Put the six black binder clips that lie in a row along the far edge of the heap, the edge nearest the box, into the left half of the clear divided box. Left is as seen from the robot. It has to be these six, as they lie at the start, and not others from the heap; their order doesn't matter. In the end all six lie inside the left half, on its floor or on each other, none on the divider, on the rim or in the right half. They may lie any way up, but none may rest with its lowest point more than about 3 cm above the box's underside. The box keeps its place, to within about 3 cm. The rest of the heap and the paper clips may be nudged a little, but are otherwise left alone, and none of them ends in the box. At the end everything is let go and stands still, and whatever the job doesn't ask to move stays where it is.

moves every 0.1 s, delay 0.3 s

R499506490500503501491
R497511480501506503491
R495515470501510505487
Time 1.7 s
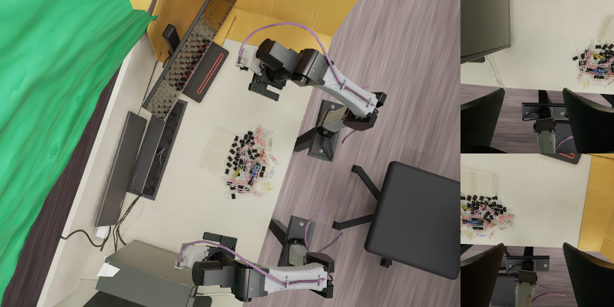C586 R530784327456589513528500596087 L491785196456589512526500597087

R495514466502513507491
R495514468501516507495
R494517471501518506491
R493519473501519506491
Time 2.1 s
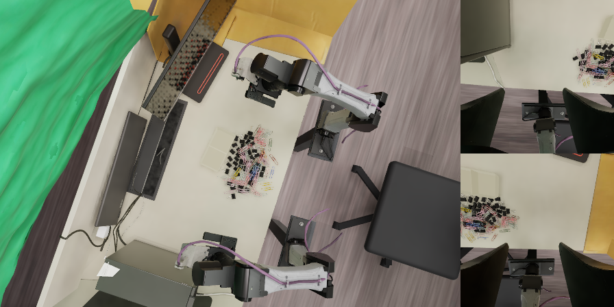C586 R528790321456588515530499595073 L491785196456589512526500597087

R492520473501519506495
R492520475501519506491
R490521477502518507491
R489523478502518507495
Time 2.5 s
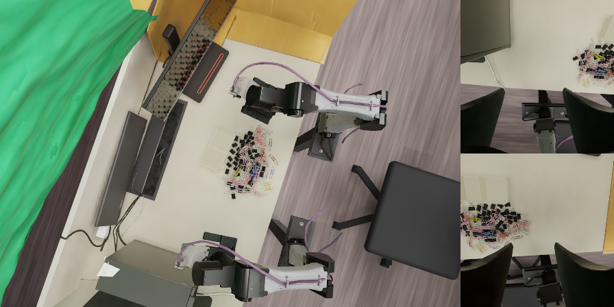C586 R524799309455587521539498592062 L491785196456589512526500597087

R492516486501515505500
R491519487502515504491
R488524485502515505491
R488531480502515504495
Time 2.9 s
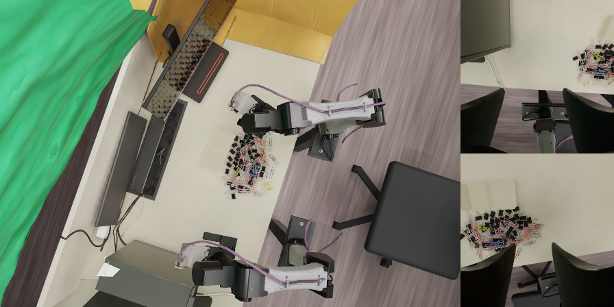C586 R522808300455585528550498587053 L491785196456589512526500597087

R491525486502513503500
R490524487502514505491
R488526485502514507491
R488532482503515506495
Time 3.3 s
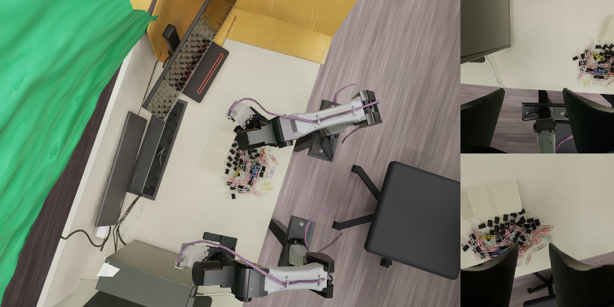C586 R519817294458584534559497581045 L491785196456589512526500597087

R489536485503515506491
R489536488503516507491
R490532491503515507495
R492522494502512506500
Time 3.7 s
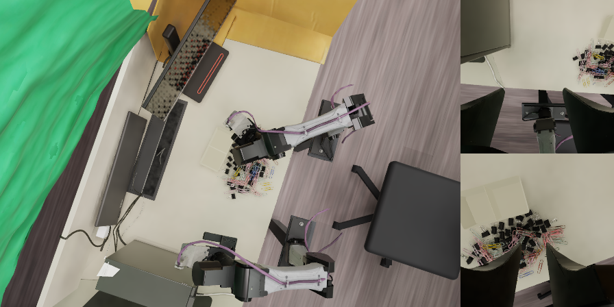C586 R516827288460582540567497574034 L491785196456589512526500597087

R493518497502511507500
R493516499502510507500
R494517499502509505500
R495515499502508504500
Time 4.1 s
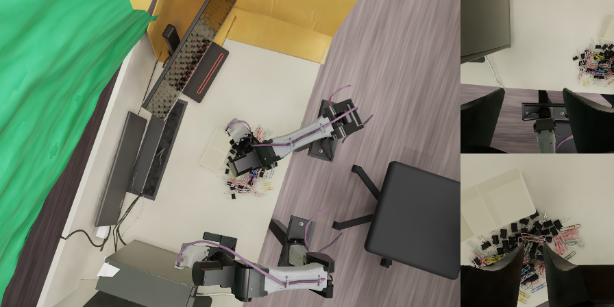C586 R513838284462580546575498566028 L491785196456589512526500597087

R495511499502507505500
R496509499502506505500
R496507499502505504500
R495506500502505505500
